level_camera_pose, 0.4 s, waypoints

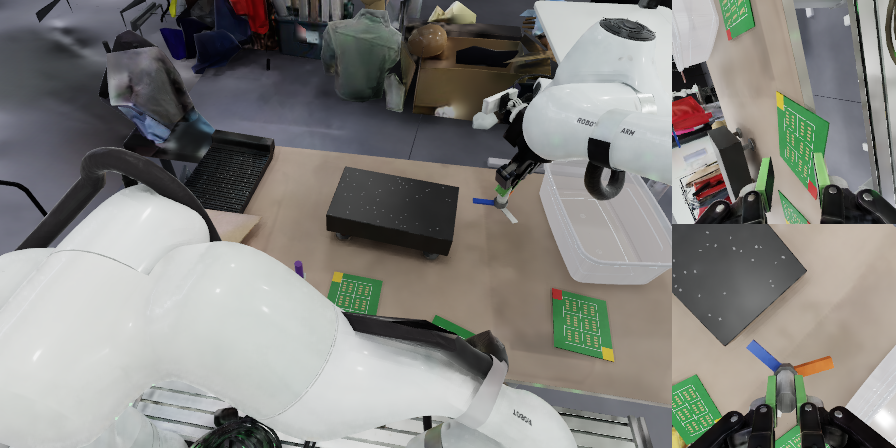R 334 583 599, -12 98 17, 82 0 58, 19. L 252 727 250, 27 58 77, -19 82 -54, 39. Camera 798, 0 76 65, 100 0 0
R583646400488598517582500558019 L563682312527558577481582446039

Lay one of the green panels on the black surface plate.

R583646400488598517582500558000 L566695318527558577480582446040
